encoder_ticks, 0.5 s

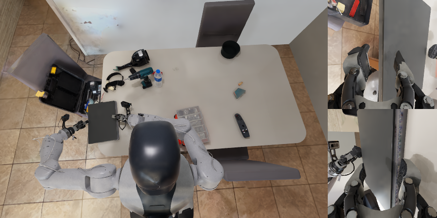R joints -17 -103 -16 -54 61 11 -3, 414 315 55, 32 80 -51, 6 -55 -83, 60. L joints 61 -11 -29 -57 -40 -41 -35, 383 554 38, 62 -46 -64, 10 -76 64, 41. Camera 55 -39 1241, 32 -1 -95, -5 -100 -1
1849,874,1869,1430,2744,2178,2014,60,2741,1922,1716,1397,1596,1576,1649,41

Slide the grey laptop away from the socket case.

1828,855,1889,1496,2707,2175,2055,60,2745,1922,1710,1397,1599,1578,1649,40
